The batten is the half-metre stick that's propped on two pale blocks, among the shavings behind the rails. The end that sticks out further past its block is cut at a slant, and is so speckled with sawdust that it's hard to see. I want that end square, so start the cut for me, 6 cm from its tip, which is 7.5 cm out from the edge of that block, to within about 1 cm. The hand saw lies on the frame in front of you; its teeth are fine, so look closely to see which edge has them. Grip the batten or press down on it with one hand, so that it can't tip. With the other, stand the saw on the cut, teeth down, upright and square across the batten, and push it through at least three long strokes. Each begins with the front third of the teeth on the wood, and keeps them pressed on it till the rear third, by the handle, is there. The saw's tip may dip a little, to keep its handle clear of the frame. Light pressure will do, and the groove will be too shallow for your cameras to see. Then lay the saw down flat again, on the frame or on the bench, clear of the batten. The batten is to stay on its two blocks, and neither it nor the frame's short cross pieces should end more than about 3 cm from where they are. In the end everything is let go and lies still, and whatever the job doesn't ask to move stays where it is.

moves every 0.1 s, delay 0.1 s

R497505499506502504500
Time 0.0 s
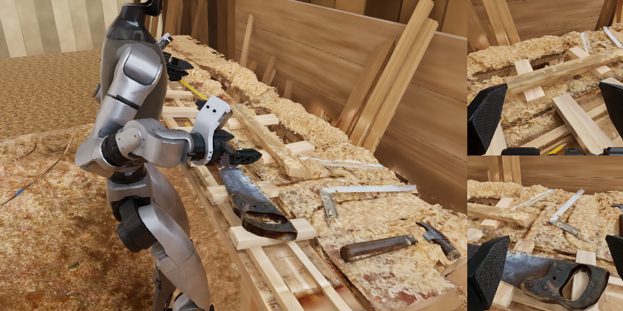C528 R506589424577527558560504420083e436592419 L466590557596526488489493401082e410597524

R494510499513504509500
R492513499517505512500
R492512500519505512500
R492512500519505512494
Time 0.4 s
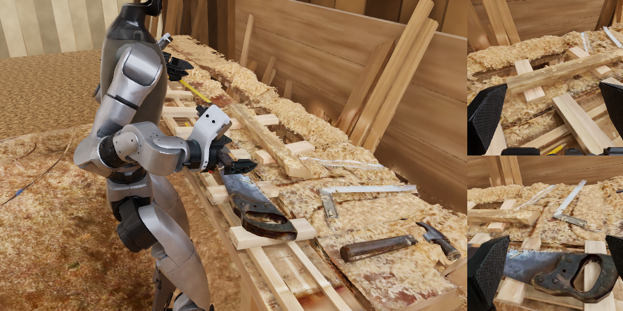C528 R504593423577527558553523419083e434592420 L466590557596526488489493401082e410597524

R492512500520505512494
R492513500520505512494
R492513499519505512500
R492513499519505512500
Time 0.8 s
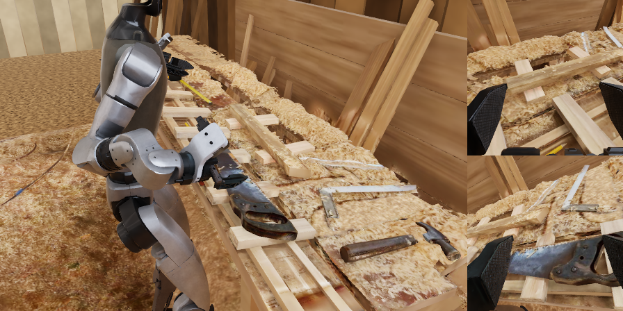C528 R501598423577525558544546423076e433592422 L466590557596526488489493401082e410597524

R491512500519505512500
R491512500520506512500
R491512500519506512500
R492512500519505512494
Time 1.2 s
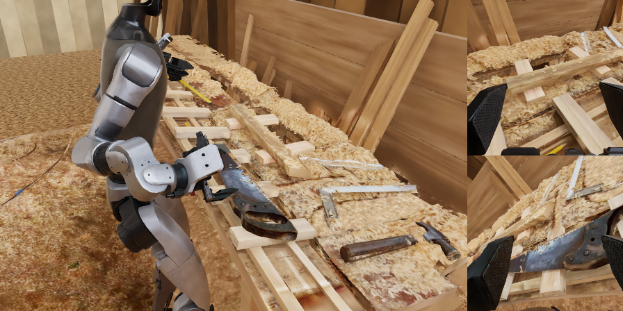C528 R498603423578523558528570434075e432593423 L466590557596526488489493401082e410597524

R492512499519505512494
R493513500520505512495
R494514501520505512500
R497515503520506512500e500499499
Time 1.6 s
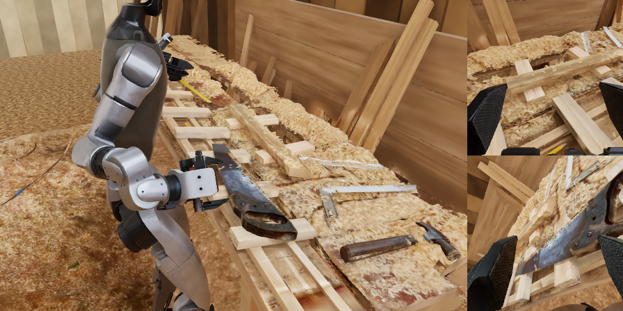C528 R495608422579522558512586450068e432593423 L466590557596526488489493401082e410597524

R499516504519506511500e501500499
R501517505520505511500
R501517504518504510500
R501511504513503507500
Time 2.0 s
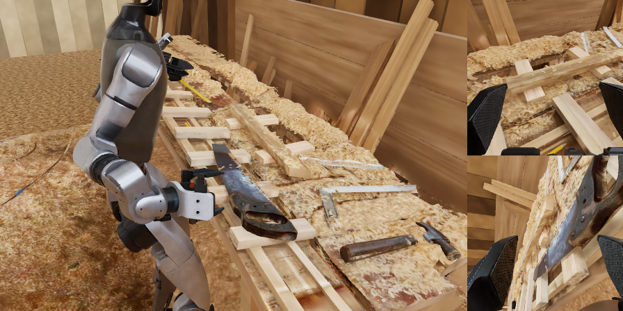C528 R495614423580521556498595468068e433593424 L466590557596526488489493401082e410597524

R501508504511502506500
R502507504510502505500
R502507503510503505500
R502505502508502504500e499497495
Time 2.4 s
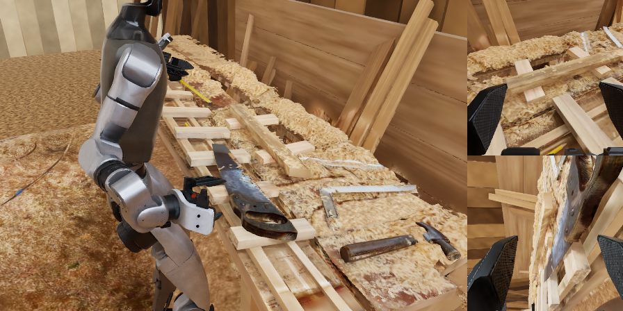C528 R495619424580521556489597480068e435595424 L466590557596526488489493401082e410597524

R502503502507502502500e497495494
R502502502507502501500
R503503503507502501500
R502503502506501502500
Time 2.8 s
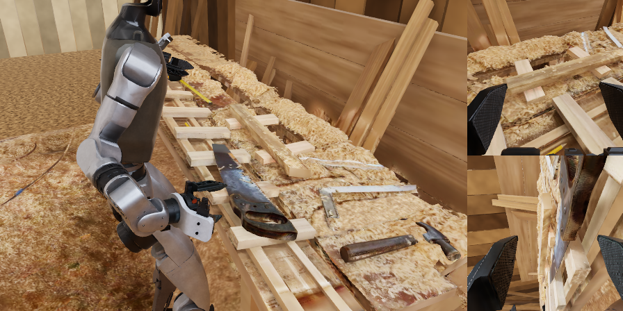C528 R495621425581520556483598489068e435594423 L466590557596526488489493401082e410597524

R502501502505501502500
R502499502503500501500
R502497501e498497496
R502497500e498496496
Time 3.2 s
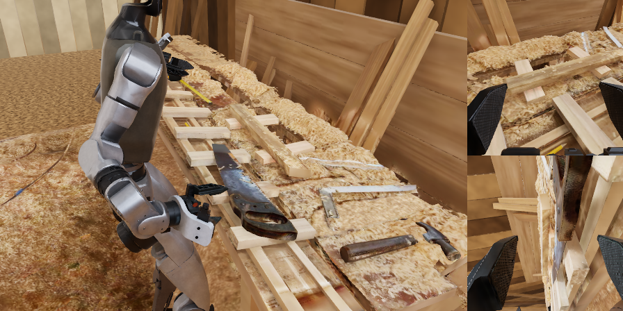C528 R495623425580521556480598492068e435594422 L466590557596526488489493401082e410597524

R502496501
R502497501
R502497500
R502497500
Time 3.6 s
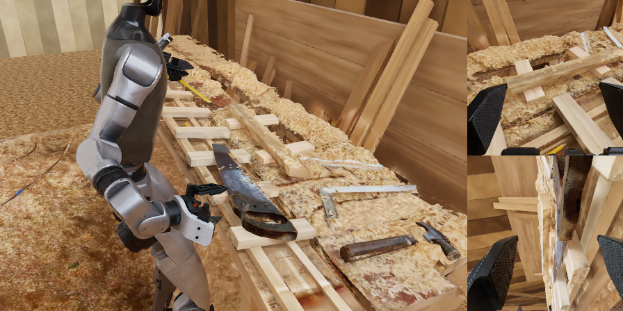C528 R495622425580521556480598493068e435593422 L466590557596526488489493401082e410597524

R501497500
R502496500
R502496500
R502496500
R502497500
R502497500
R501497500
R501497500
R501497501
R501497501
R501497500
R501498500
R501498501
R501498501
R501498500
R501498501
R501498500
R501498500
R503498501501500498500
R505498501
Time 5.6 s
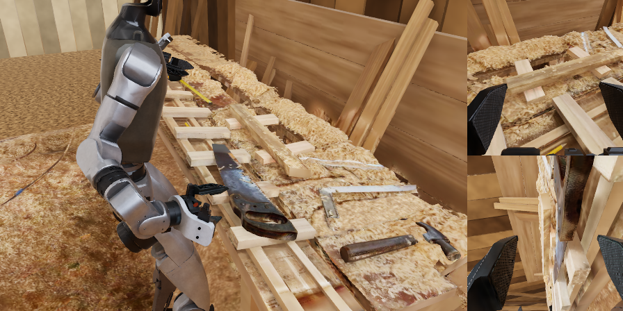C528 R495622425580520556481598493068e435593421 L466590557596526488489493401082e410597524

R507498502501500497500
R506499502
R506499501
R507500501e501497494
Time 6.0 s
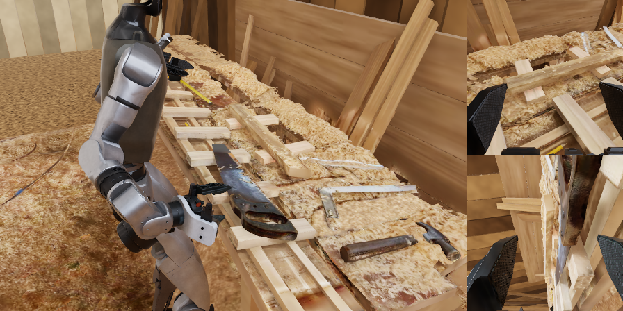C528 R497622426581518556483598494068e436594421 L466590557596526488489493401082e410597524

R508500502500500498500e501496494
R507497502502500497500
R506499502
R506499501
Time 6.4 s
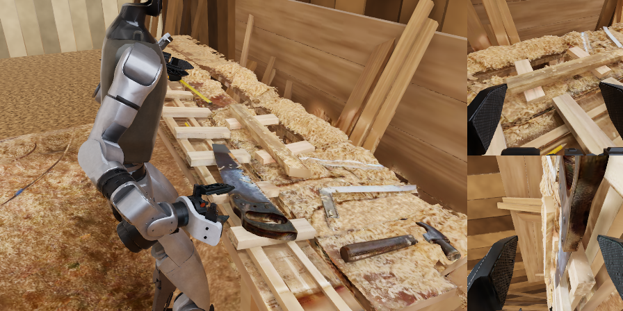C528 R499623426581517556483598494068e437593420 L466590557596526488489493401082e410597524

R508498502
R507498502
R507498502
R507498502
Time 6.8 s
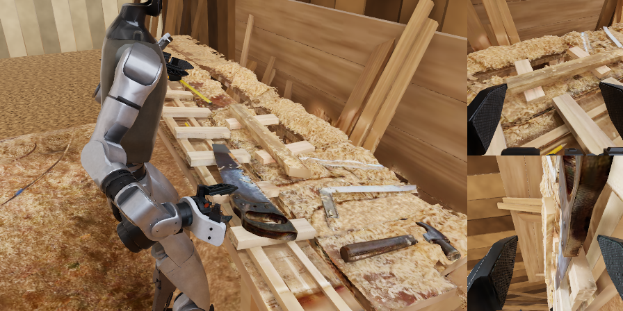C528 R500623426581517557484598494068e438594420 L466590557596526488489493401082e410597524

R507498502501501498500
R506498502e501498497
R506499502e501498497
R507499503
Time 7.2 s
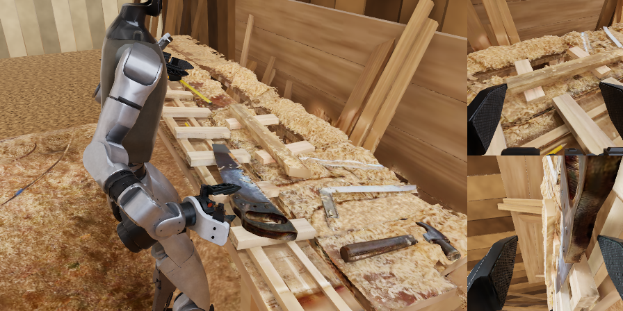C528 R502623427581516556484599494068e439594420 L466590557596526488489493401082e410597524

R508499503
R507498502
R506498502
R507498502
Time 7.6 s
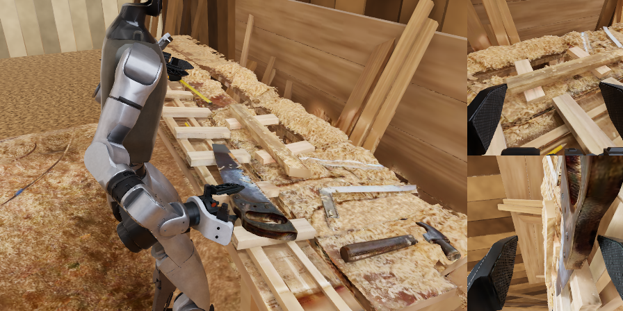C528 R504623428581516556484599494068e440594420 L466590557596526488489493401082e410597524

R509498503
R507498502
R507498502
R507498502
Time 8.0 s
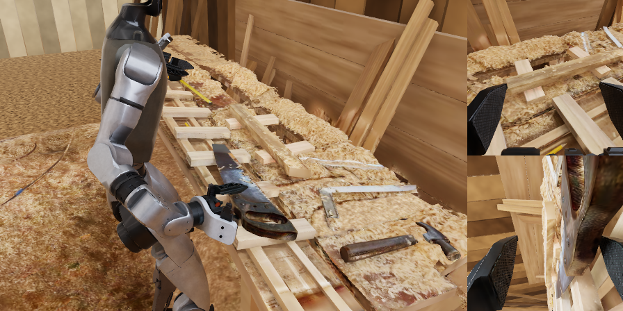C528 R506624429581517556484599494068e441595420 L466590557596526488489493401082e410597524

R508498502
R507498502
R507498502
R508497502
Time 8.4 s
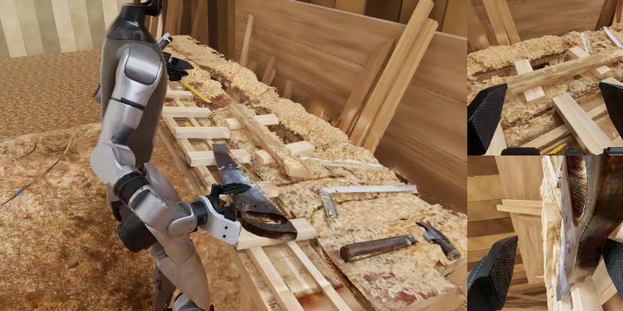C528 R508624429581517557484599494068e442595420 L466590557596526488489493401082e410597524

R508497502
R507497502
R507498502
R508498503
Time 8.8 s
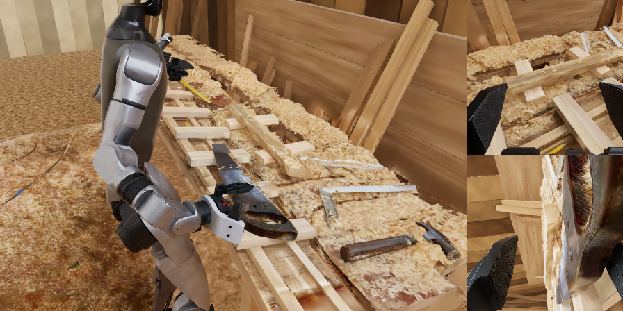C528 R509624430581517556484599494068e443596420 L466590557596526488489493401082e410597524

R508498503
R507498502
R507498502
R508498503
